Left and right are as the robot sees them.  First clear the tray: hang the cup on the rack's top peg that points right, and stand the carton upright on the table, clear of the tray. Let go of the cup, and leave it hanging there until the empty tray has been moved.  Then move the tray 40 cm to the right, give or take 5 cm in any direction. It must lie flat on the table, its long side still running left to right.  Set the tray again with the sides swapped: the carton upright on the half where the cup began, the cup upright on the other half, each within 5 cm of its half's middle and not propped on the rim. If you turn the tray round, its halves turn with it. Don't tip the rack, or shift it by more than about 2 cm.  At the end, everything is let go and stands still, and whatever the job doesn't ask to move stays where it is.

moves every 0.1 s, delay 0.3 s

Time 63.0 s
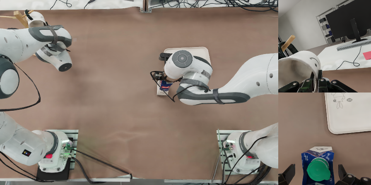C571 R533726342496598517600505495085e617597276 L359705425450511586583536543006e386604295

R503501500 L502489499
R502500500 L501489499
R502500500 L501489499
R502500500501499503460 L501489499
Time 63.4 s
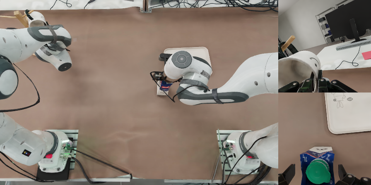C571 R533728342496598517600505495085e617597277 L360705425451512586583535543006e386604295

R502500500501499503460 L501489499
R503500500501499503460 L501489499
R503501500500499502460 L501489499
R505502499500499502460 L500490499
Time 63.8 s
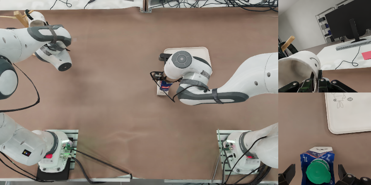C571 R532728342495598517600506495077e617597277 L360705425451512586583535543006e386604294

R505502499500499502460 L500491499
R505502499500499502460 L499493499
R505502499500499502460 L499496498
R505502499 L499497498
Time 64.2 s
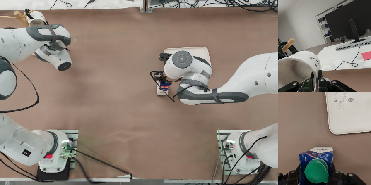C571 R532727342495598518600506495053e617597277 L360704425451512586583535543006e386603294

R505502499 L499498498
R505502498 L499497498
R505502498 L499497499
R505502498 L499497499
R505502498 L499497499
R505502498 L499497499
R505502498 L499497499
R505502498 L499497499
R505502497 L499497499
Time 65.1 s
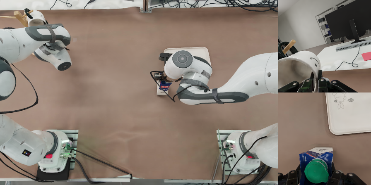C571 R532727343494598518600507495053e617597277 L360703425451512586583535543006e385603293

R505502497 L499498499
R505502497 L499499499
R505502497 L499500499
R505503497 L499500499
R505502497
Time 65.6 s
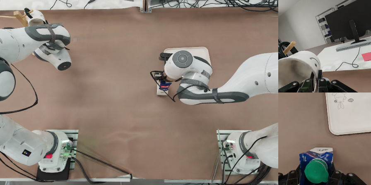C571 R532727343494598518600507495053e617597277 L360702425451512586583535543006e385603293

R505502497
R504502497
R505503497
R504496497 L503498502
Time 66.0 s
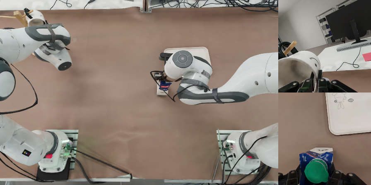C571 R532727343494598518600507495053e617597277 L360702425450511586583535544006e385603293

R504489497 L506497503
R505476497 L512494505
R505464497 L516492506
R509454504 L519491508
R513449510 L520491510
R518458521 L519491510
R522470530 L519491511
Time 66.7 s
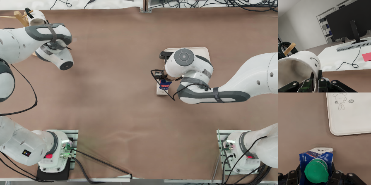C571 R532724343493598517600508495053e618596276 L363701425450511586583535544006e386603292

R524482535 L519491511
R524489537 L519491511
R522492537 L520492510
R519493537 L520492510
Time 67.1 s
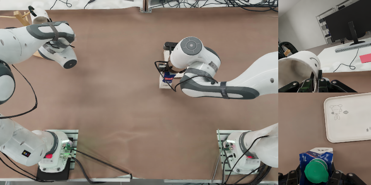C571 R537715351493598519600508496053e622595272 L368699426450512586583535544006e386602291

R516495538 L521494505
R514497539497499500490 L521495501
R514497540497499501490 L523498491
R513497541497499501490 L524501481
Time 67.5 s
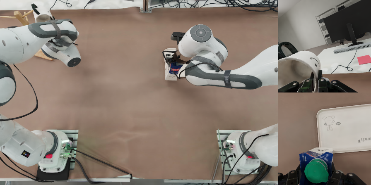C571 R546713363494598520600508495053e623595274 L373697427450512586583535544006e387602291

R514497541497499501490 L526504471499501500494
R513497541497499501490 L528506464
R511500538497499501490 L531507463496502499494
R509504535497499501490 L533507465494503499494
